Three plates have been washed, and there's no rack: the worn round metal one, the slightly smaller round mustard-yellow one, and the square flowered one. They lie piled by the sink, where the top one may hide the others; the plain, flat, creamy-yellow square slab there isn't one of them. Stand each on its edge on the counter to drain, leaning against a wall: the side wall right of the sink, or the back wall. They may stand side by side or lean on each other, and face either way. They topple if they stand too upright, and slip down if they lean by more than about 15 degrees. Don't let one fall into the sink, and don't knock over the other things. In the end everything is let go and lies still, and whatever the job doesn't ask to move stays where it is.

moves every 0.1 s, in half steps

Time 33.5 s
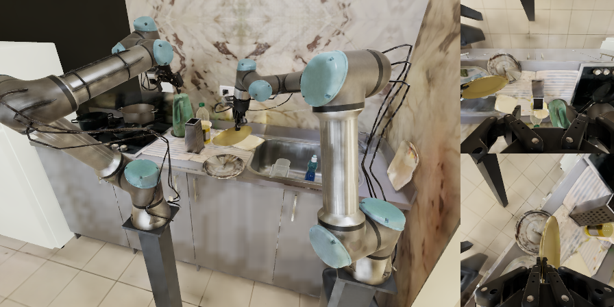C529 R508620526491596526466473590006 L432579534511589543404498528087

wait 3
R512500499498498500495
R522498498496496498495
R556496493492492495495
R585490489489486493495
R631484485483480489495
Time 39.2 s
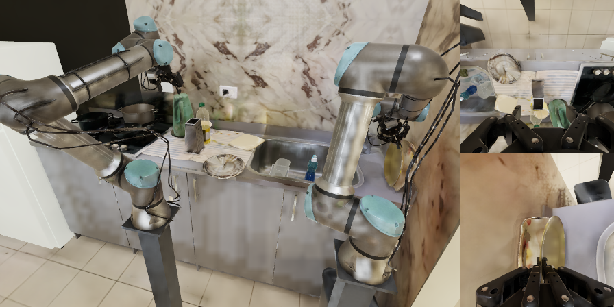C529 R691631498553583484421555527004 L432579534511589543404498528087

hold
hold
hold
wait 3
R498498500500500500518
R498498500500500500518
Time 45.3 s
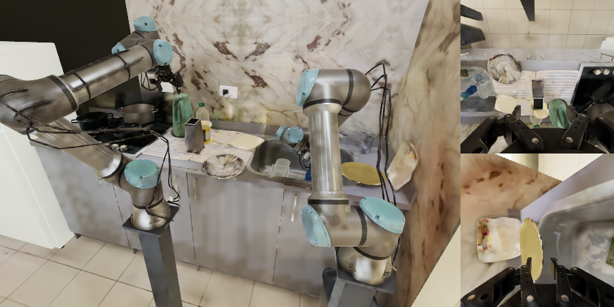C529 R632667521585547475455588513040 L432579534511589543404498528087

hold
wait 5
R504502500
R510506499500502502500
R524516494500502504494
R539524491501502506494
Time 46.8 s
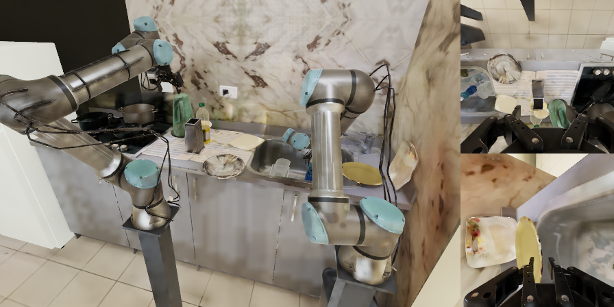C529 R640673518583550475452587514031 L432579534511589543404498528087

R518510496
R510504497
R506502499
R504502500
hold
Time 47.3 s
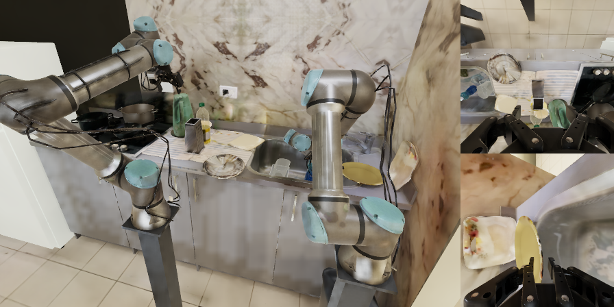C529 R642674518583550475452587514031 L432579534511589543404498528087

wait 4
R502500500
R504502502500504500500
R512504503500508500500
R518508504500514502500
R525512506502518502500
R527514506502520502500
R525512506500518500500
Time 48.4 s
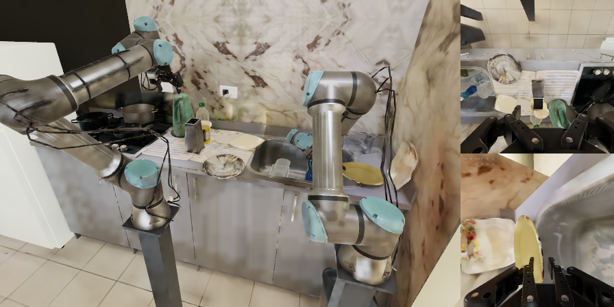C529 R645675518581550469453587517031 L432579534511589543404498528087

R520510504500514500500
R514506503500510500470
R508504501500506500470
R504502502500504500470
hold
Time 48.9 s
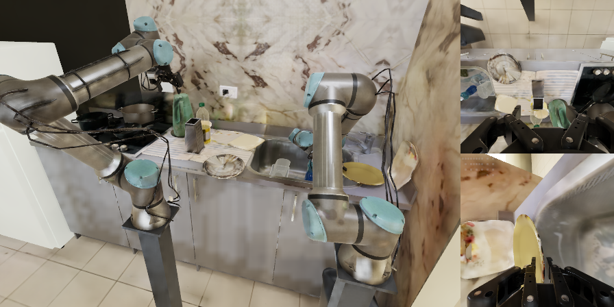C529 R647676519579550465454587520016 L432579534511589543404498528087

R500500500500500500477
R500500500500500500492
hold
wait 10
R498494500502500502496
R498490500503500506496
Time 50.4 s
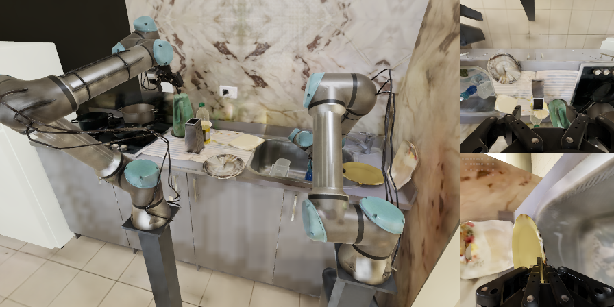C529 R647677519579550465454587520005 L432579534511589543404498528087

R498474500505500512496
R500460502508500517496
R502436502512500527496
R502418502515500535496
R504396500520500542496
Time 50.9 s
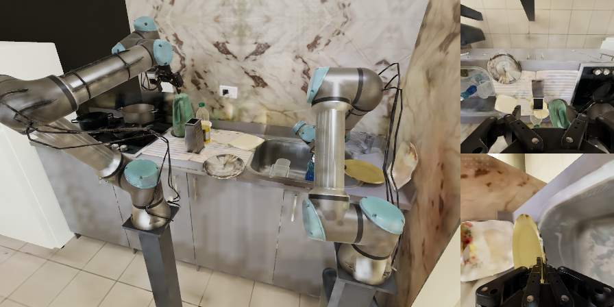C529 R647670519573560467445580524005 L432579534511589543404498528087

R504380500522500548496
R506366497525500552496
R508356497525500554496
R512346495525500556496
R513340493525500556496
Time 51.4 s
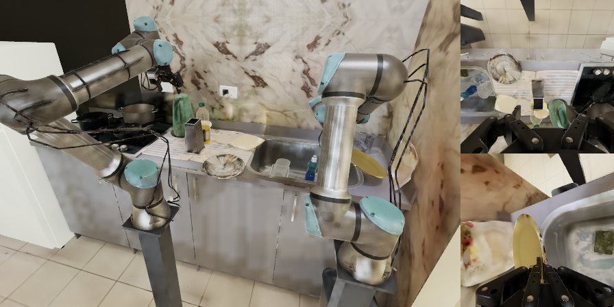C529 R648651518554581475426559532005 L432579534511589543404498528087

R515330493527500556496
R515326491527500556496
R515334491525500552496
R513342491522500546496
R511372493519498536496
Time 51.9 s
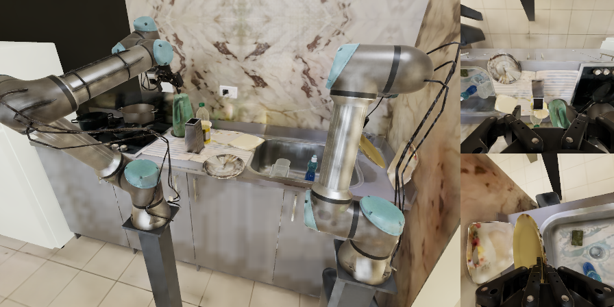C529 R649629517531594485414534538005 L432579534511589543404498528087

R509400493515500529496
R508432495510500517496
R506458497507500511496
R504476500503500506496
R502486500
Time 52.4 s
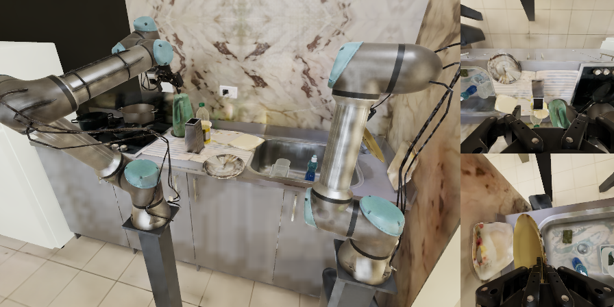C529 R650617516519598491410521539005 L432579534511589543404498528087

R502492500
R502494502
R502496502
hold
hold
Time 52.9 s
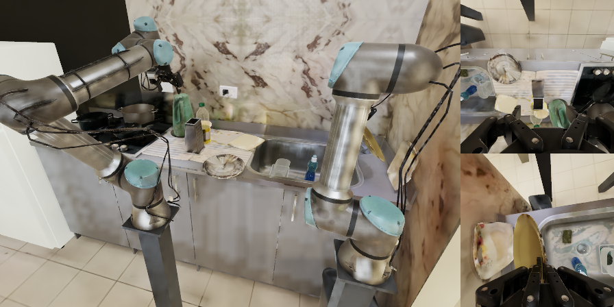C529 R651616516518598491410520539005 L432579534511589543404498528087

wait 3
R502500500502506500496
R506496499504512500496
R512488503508532497496
R520478504512548497496
R531464507516574497496
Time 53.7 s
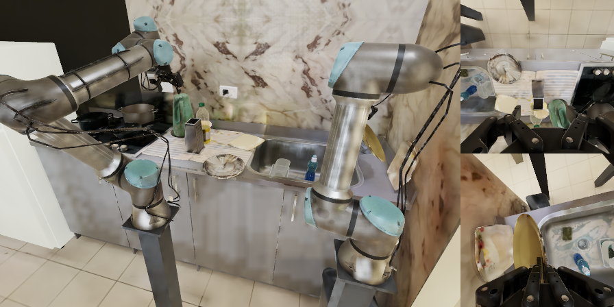C529 R652614517518598492415520549005 L432579534511589543404498528087

R537456509520592496496
R545450510524610496496
R551450512526620494496
R557452513528626494496
R562454515527628492496
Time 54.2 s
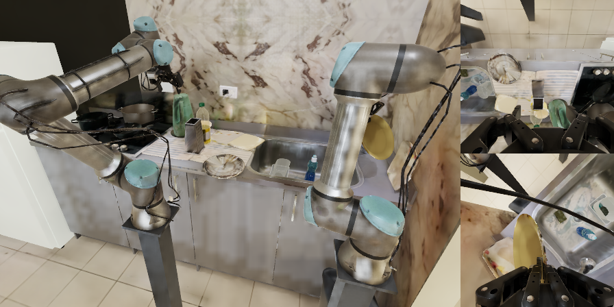C529 R658608518517598494450514585005 L432579534511589543404498528087

R566458518527630490496
R568462520527630488496
R572468522527630486496
R574472524527632484496
R576476525527630484496
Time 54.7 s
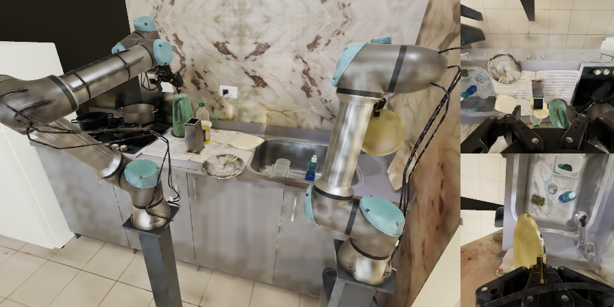C529 R669602522521598495522500597005 L432579534511589543404498528087

R579478527527630482496
R583482531528628479496
R587486533530626477496
R592490538532624473496
R594494542534622471496
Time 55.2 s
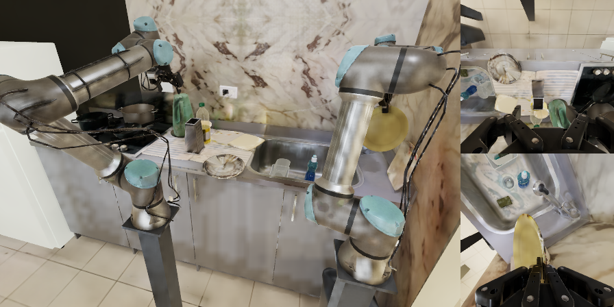C529 R682599526528596493577482561005 L432579534511589543404498528087

R599498548535620467496
R601500551535618465496
R603508557533610463496
R602514565531600463496
R601530580527582466496
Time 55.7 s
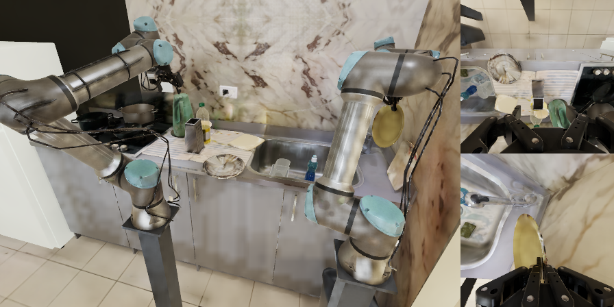C529 R698599534540591489592460504005 L432579534511589543404498528087

R598542592521566468496
R591560594516546473496
R583576595510534477496
R563596581507522483496
R548612566505514488496
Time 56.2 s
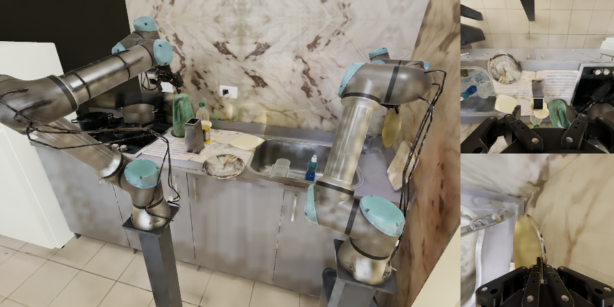C529 R711608547549586485583449479005 L432579534511589543404498528087

R530618546503508492496
R517620531501504494496
R508602519
R501584512
R499556506
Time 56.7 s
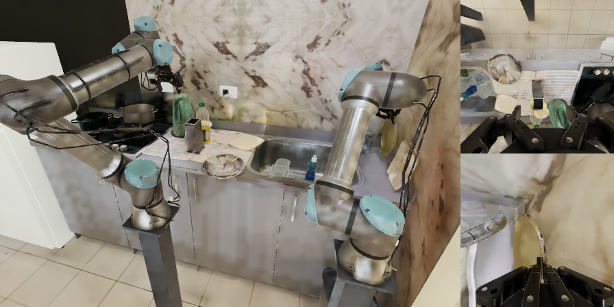C529 R714623552551584485581446476005 L432579534511589543404498528087

R498536504
R496522502
R496512502
R496508500
R498506500
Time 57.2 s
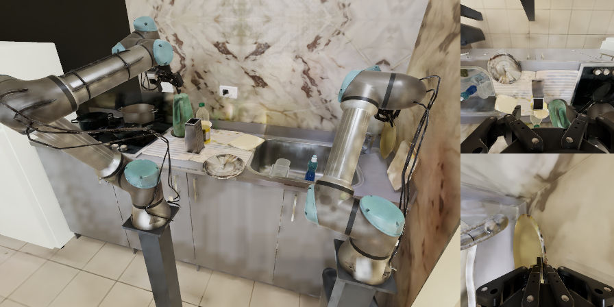C529 R714627552552584484581446476005 L432579534511589543404498528087

R498504500
hold
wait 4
R502508500
R504514500
R508530497
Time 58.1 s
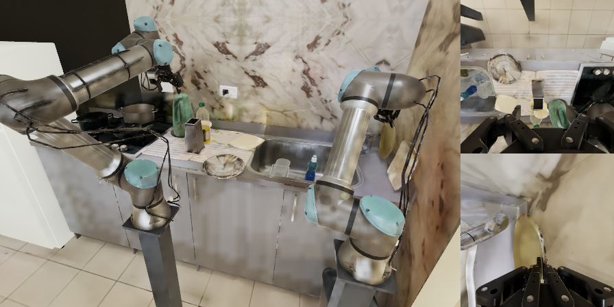C529 R714628552552584484581446476005 L432579534511589543404498528087

R512544497
R512546497
R512542495
R510534497
R508524497
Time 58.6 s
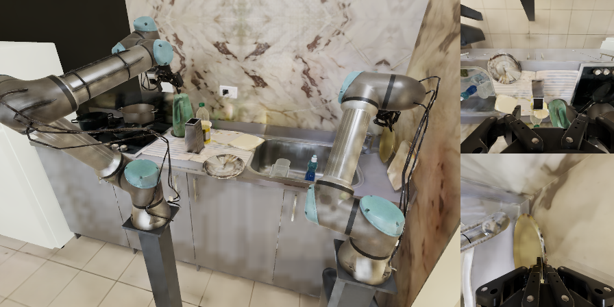C529 R715634552552584484581446476004 L432579534511589543404498528087

R506516497
R504510498
R502508498
R502508496
R502508496
R502508496
R500508496
R500508496
R500508496
R500508496
R500508496
R500508496
R500508496
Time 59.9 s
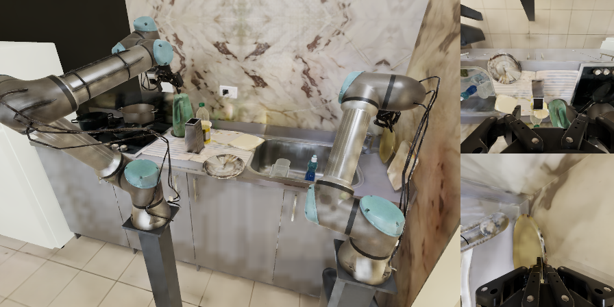C529 R716634552552584485580446476004 L432579534511589543404498528087

R500508496498500502518
R500508496498500502518
R500508496498500502518
R500508496498500502518
R502506498498500502515
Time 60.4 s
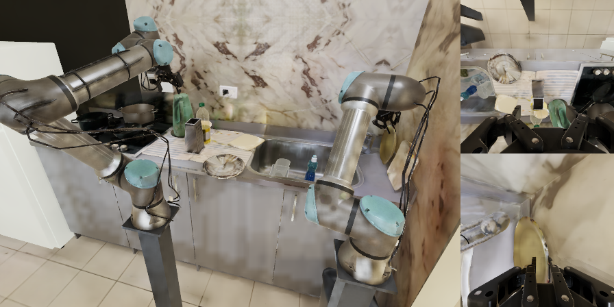C529 R715635552552584484581446476022 L432579534511589543404498528087

hold
hold
hold
hold
hold
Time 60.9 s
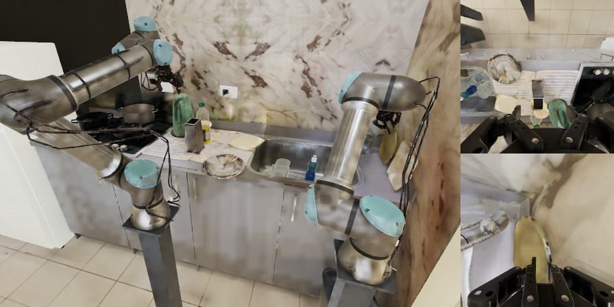C529 R716635552551584484581446477022 L432579534511589543404498528087

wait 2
R500498500
R502496498
R506490497
R508482497
R508470497
R506458497
R500444500
R494434501
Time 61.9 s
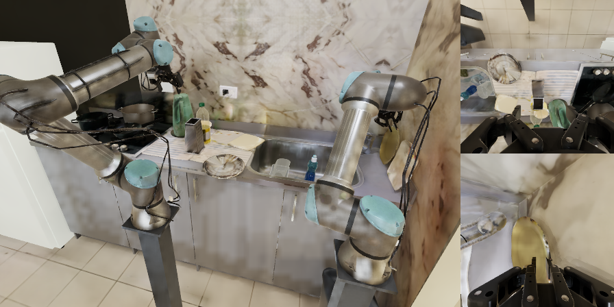C529 R717632551551584484581446477022 L432579534511589543404498528087

R492440503
R490446503
R492462503
R494474503
R496482500
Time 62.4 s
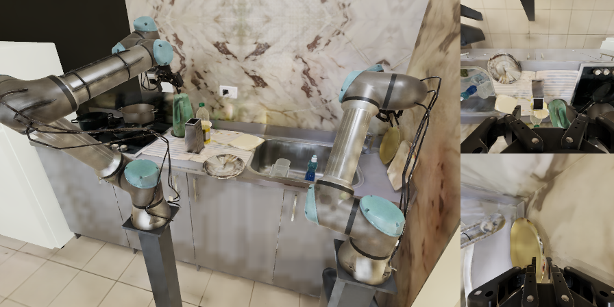C529 R716625551551584484581447477022 L432579534511589543404498528087

R496488500
R496490500
R496492500
R498496500
hold
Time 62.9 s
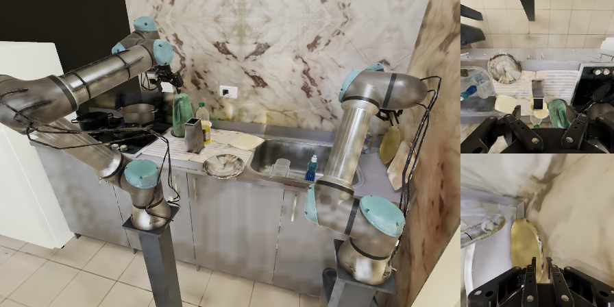C529 R716624552551584484581446476022 L432579534511589543404498528087

hold
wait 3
R490496499
R480488498
R449470494
R421454489
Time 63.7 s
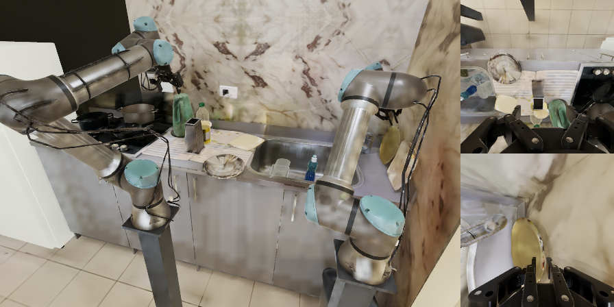C529 R713622551551584484581446476022 L432579534511589543404498528087

R383450476500488502500
R354450465500478502500
R325462449500460502500
R304474439500446504500
R291484428498436504505
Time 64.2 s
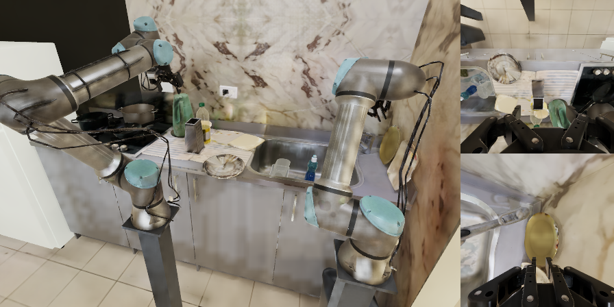C529 R694616547552585490583447485022 L432579534511589543404498528087

R282492423498430504505
R278496419498426504507
R276498417498424504507
R276502417498424504507
R276504417500424504500
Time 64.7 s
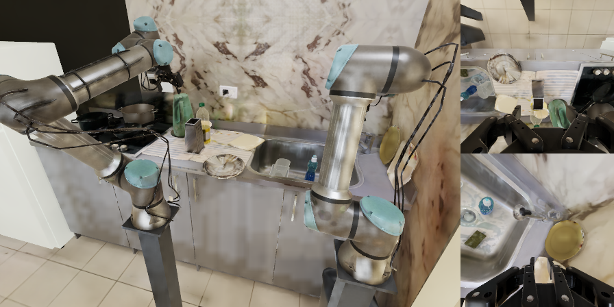C529 R658615534550586510584449521029 L432579534511589543404498528087

R276508419502426504505
R276512421502428502500
R279520425506430499505
R279526429508432497500
R279534433510436495500
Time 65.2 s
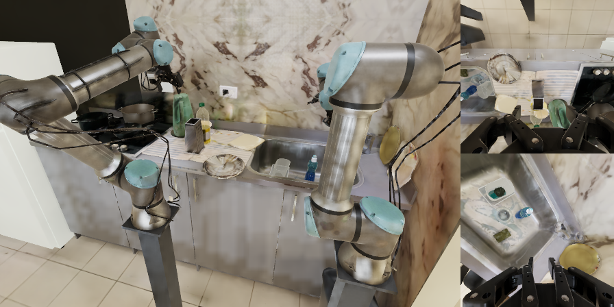C529 R624617523542586530571449549033 L432579534511589543404498528087

R280538435512438495500
R280546439515440493500
R282552441517442492500
R282560445521444490500
R283566447523446490500
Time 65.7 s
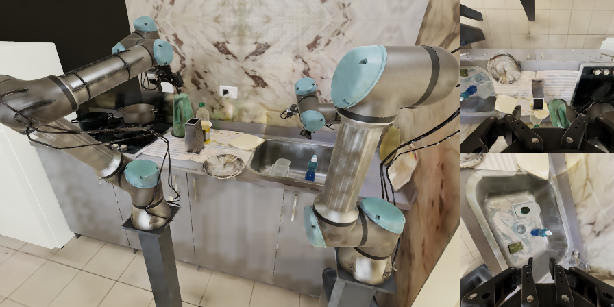C529 R594623515534582546553443563035 L432579534511589543404498528087

R283574451527448488500
R283582453529452487500
R285588456531454485500
R285592456533456485500
R286594458535456485500
